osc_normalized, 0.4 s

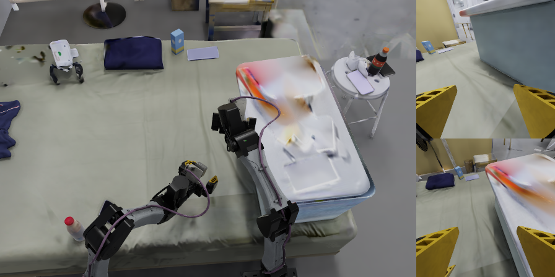R 480 -194 375, 81 -15 -56, -19 -98 -2, 93. L 382 -87 180, 74 -63 -22, -65 -76 -1, 94. Camera -245 -8 1354, 55 -8 -83, -8 -100 4

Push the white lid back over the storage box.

[0.194, 0.127, -0.253, -0.006, 0.005, 0.006, -1.00, -0.001, 0.000, -0.001, 0.000, -0.002, -0.005, -1.00]
